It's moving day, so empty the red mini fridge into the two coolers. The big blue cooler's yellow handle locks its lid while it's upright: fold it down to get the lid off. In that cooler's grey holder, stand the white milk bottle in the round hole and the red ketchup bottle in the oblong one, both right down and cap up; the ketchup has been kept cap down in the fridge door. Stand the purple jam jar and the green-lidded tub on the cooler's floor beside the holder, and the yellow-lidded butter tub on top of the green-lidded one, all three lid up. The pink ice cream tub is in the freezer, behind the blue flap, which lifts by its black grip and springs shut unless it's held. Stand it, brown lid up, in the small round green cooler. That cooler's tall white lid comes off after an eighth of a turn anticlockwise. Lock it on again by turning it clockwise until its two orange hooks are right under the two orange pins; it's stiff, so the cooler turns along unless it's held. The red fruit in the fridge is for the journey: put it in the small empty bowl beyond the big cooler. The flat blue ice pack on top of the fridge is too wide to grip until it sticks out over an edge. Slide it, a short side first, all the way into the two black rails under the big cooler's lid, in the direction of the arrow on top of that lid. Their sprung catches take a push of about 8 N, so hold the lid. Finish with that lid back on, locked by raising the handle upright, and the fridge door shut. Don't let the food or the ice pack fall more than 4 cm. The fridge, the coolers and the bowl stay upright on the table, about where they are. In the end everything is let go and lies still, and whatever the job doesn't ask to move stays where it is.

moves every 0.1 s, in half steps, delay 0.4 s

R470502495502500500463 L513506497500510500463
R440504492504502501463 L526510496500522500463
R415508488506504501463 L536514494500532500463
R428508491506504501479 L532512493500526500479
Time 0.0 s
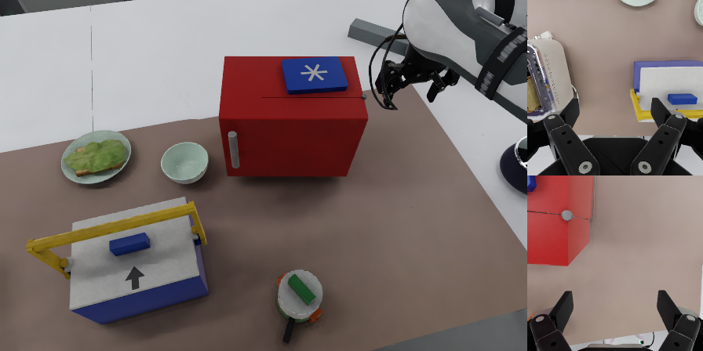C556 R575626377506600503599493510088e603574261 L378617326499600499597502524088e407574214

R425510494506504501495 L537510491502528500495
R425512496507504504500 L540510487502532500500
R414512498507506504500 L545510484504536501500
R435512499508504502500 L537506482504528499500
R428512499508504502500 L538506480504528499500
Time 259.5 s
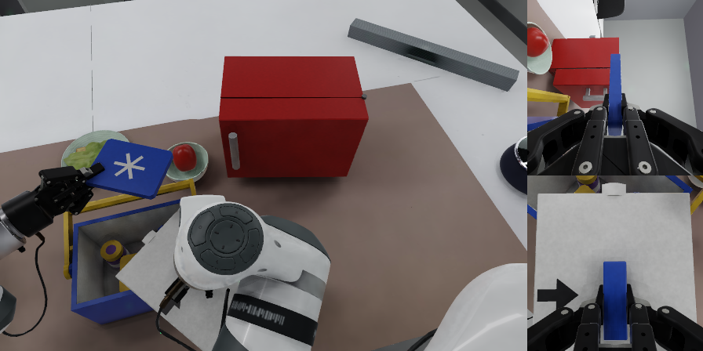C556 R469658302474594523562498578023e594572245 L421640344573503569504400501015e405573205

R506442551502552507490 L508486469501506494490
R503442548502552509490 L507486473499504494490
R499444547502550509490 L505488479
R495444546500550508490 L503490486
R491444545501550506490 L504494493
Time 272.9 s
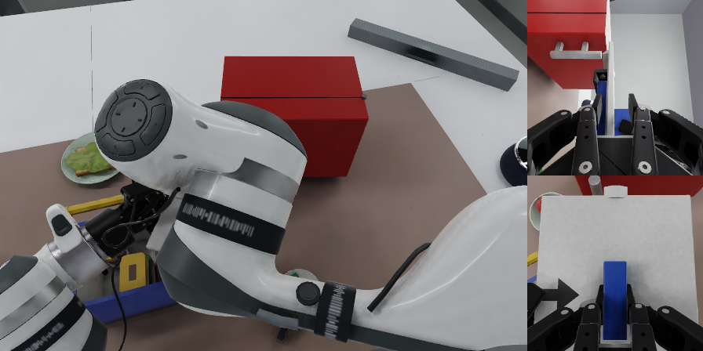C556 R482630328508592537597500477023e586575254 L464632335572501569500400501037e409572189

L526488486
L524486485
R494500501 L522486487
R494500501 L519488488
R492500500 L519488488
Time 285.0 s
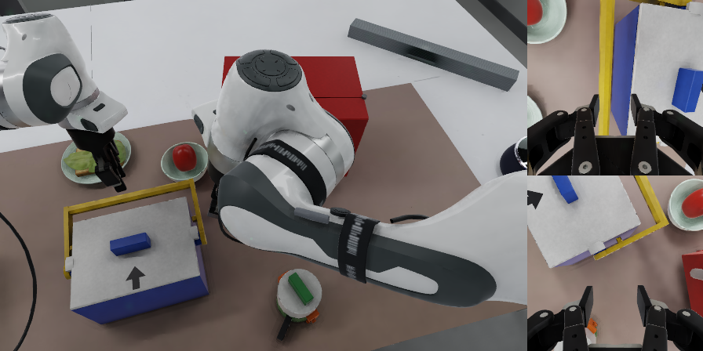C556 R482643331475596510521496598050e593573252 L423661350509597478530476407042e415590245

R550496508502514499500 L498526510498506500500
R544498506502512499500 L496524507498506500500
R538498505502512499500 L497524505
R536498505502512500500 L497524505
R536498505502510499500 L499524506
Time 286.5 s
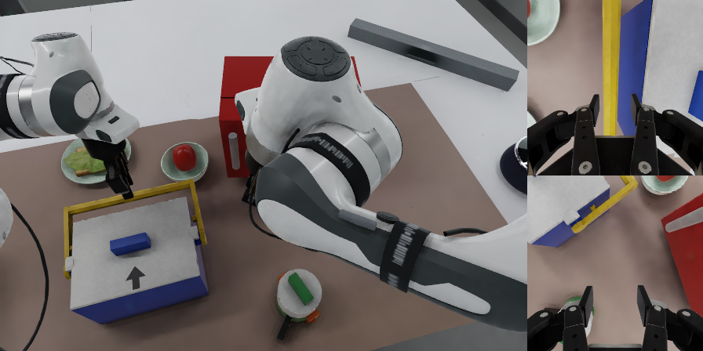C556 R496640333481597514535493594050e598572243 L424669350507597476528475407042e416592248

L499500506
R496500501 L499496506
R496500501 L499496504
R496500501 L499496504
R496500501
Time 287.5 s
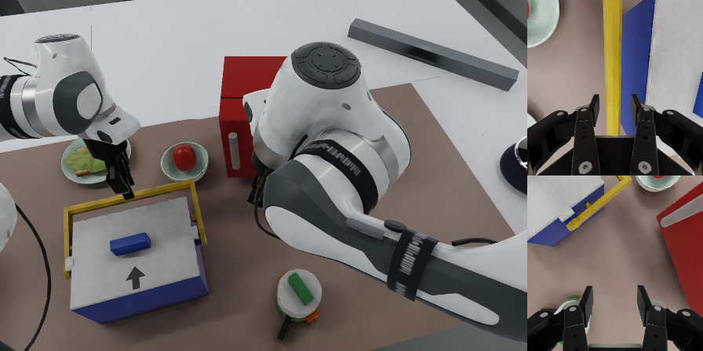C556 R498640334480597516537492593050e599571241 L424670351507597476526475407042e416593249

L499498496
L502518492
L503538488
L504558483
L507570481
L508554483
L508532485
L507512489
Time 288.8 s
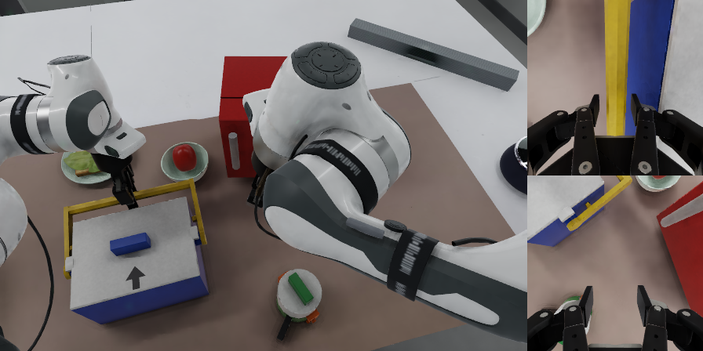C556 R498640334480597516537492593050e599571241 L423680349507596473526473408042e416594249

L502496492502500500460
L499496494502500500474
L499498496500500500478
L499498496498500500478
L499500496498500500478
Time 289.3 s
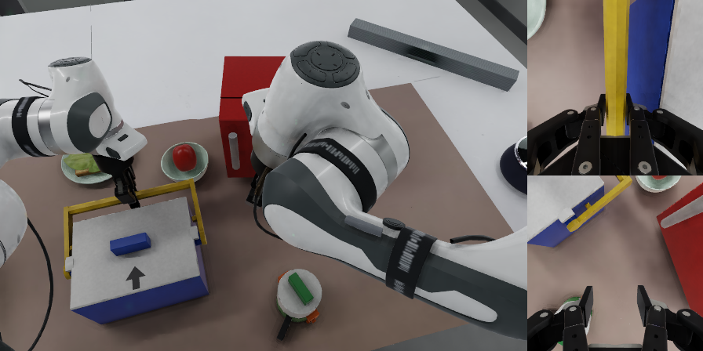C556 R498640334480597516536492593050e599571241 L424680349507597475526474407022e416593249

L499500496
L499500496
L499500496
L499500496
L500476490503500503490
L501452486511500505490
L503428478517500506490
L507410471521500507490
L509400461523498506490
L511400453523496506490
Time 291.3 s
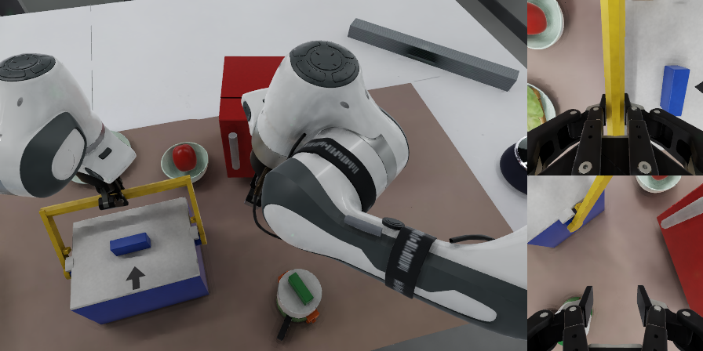C556 R498640334480597516536492593050e599571242 L427655336498600506525506403022e414575214

L514488450506494501490
L512492458506494501490
L511494462506492501490
L511496464504492501490
L511496464504492499490
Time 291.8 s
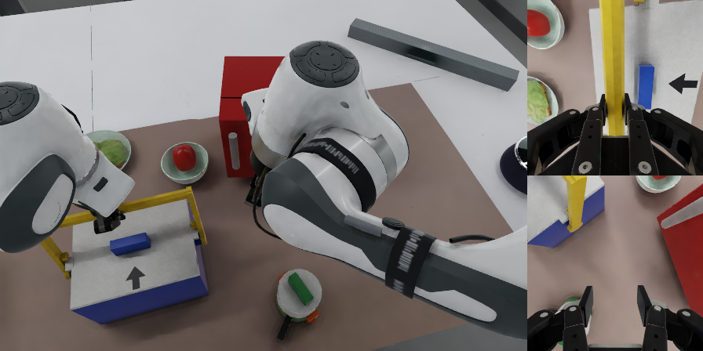C556 R498640334480597516536492593050e599571242 L430649326496599515524516404023e412572198

L511496464504492499490
L511496464504492501490
L510496467502492500490
L509498473500494500490
L507498481500494500490
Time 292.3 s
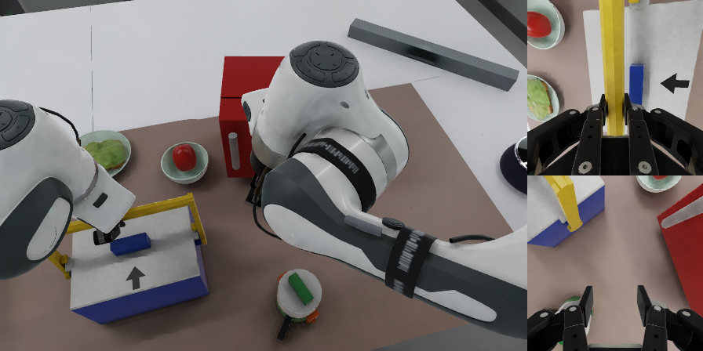C556 R498640334480597516536492593050e599571242 L431649322495598520523520405023e411572192

L505500487500494500490
L505500489500492500490
L502500490498492500490
L504500491499494498490
L504500493
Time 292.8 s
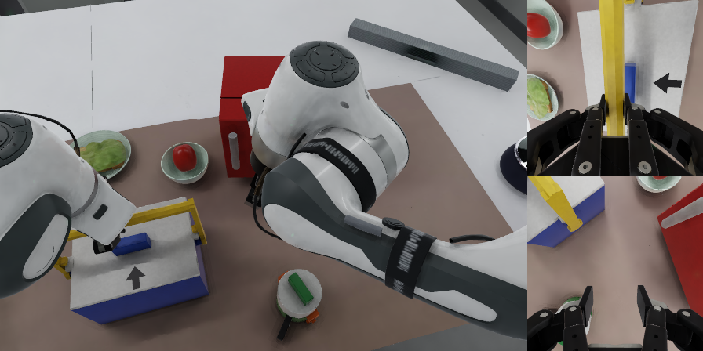C556 R498640334480597516536492593050e599571242 L432648319494598521523522405023e410572189

L501500494
L501500496
hold
hold
hold
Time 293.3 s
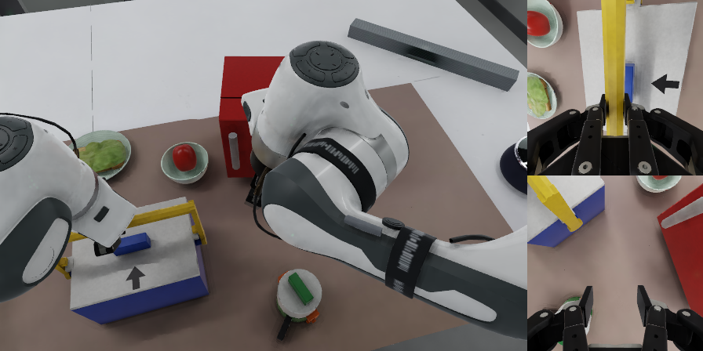C556 R498640334480597516536492593050e599571242 L432648318494598521526522406023e410572188

L500500500498500500534
L500500500498500500534
L500500500500500500534
L504496507502500499526
L506488518507500498513
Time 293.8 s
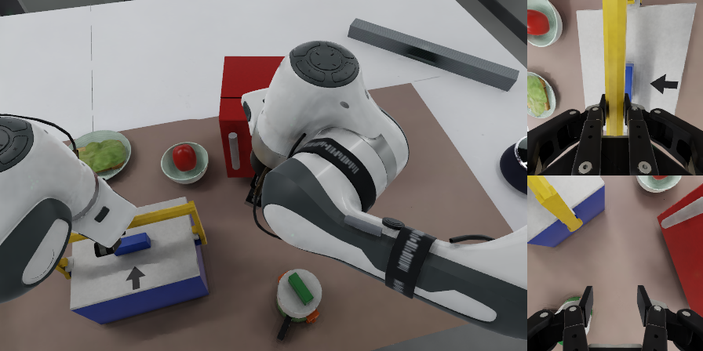C556 R498640334480597516536492593050e599571242 L432648318494598521526522406023e410572188

L506486518507502498500
L506488518507502498500
L504490515
L503494511
L502498507
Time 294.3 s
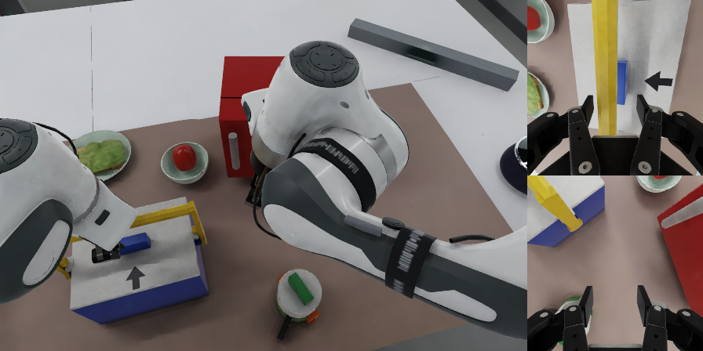C556 R498640334480597516536492593050e599571242 L432649316493598518527519406057e410572188

L501500504
hold
L501478504
L500454502
L490432498
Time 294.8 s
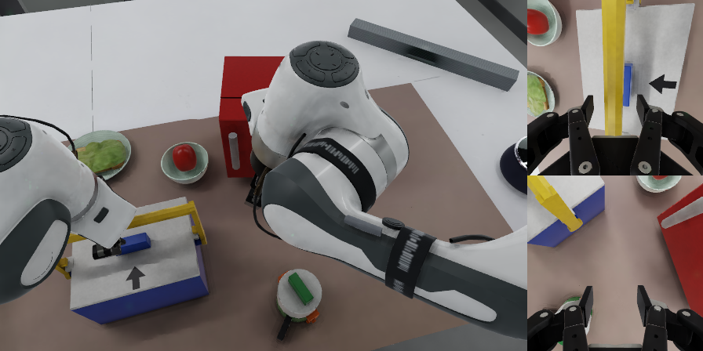C556 R498640334480597516536492593050e599571242 L432648318494598521527522406057e410572187

L480420489
L455420473
L433424461
L415430451
L405432444
L428454456
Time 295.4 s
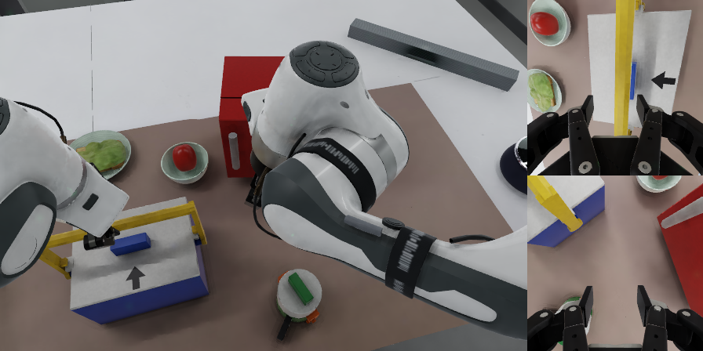C556 R498640334480597516536492593050e599571242 L431637318494597522527522406057e409572185

L458476471
L483494484
L494506490
L496510493495502503500
L496510493495502503500
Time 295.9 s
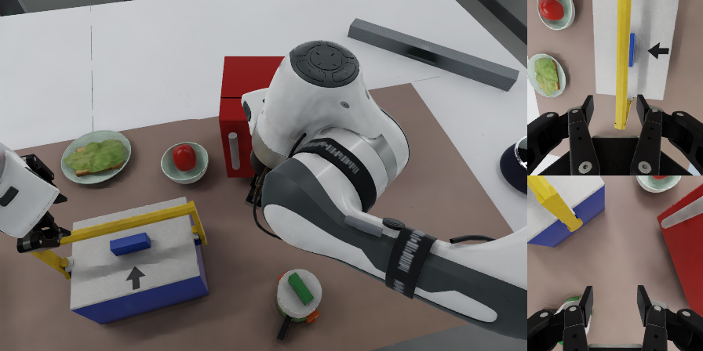C556 R498640334480597516536492593050e599571241 L417625312496597522528522407057e407573179

L495508495
L497506497
L496504501
hold
hold
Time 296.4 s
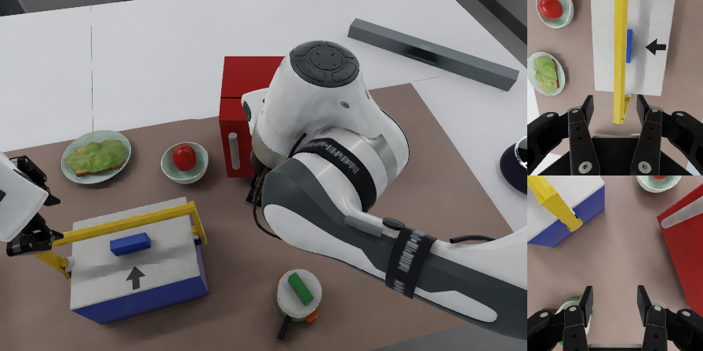C556 R498640334480597516536492593050e599571241 L417625311495598521527521406057e407574178

hold
hold
hold
hold
hold
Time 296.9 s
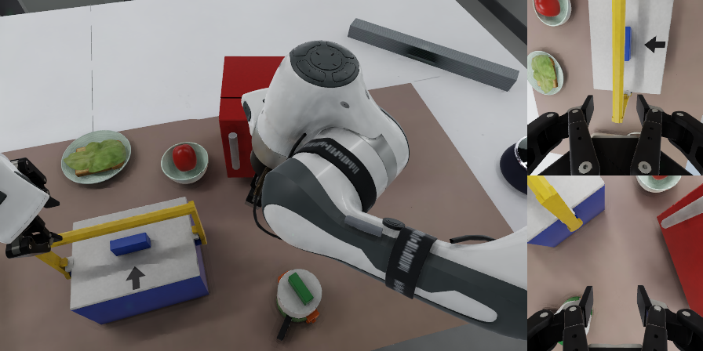C556 R498640334480597516536492593050e599571241 L416626310495598520526521406057e407574178

hold
hold
hold
hold
hold
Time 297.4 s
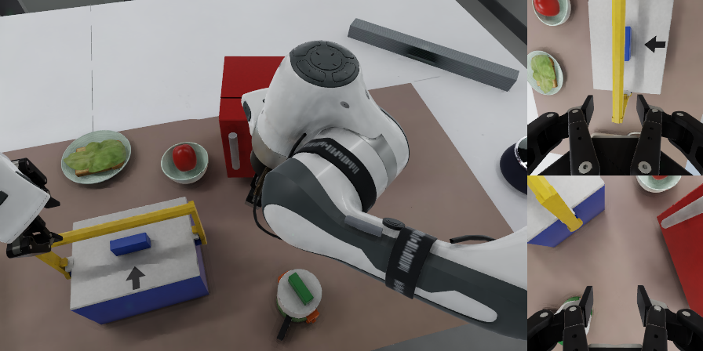C556 R498640334480597516536492593050e599571241 L416626310495598520526521406057e407574178

hold
hold
hold
hold
hold
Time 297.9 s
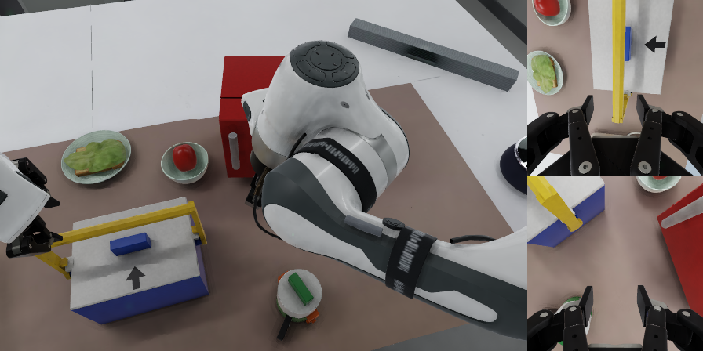C556 R498640334480597516536492593050e599571241 L416626310495598520526521406057e407574178

hold
hold
hold
hold
hold
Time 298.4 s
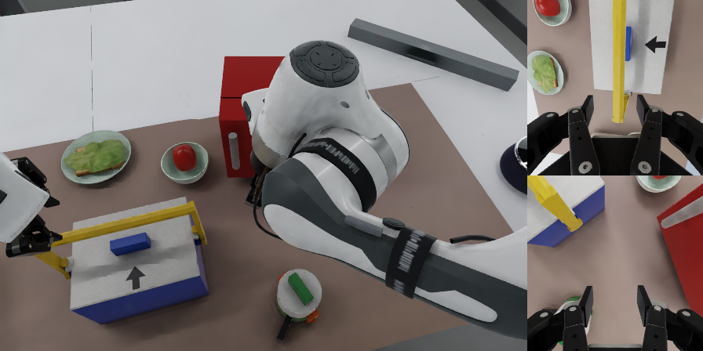C556 R498640334480597516536492593050e599571242 L416626311495598520526521406057e407574178

done
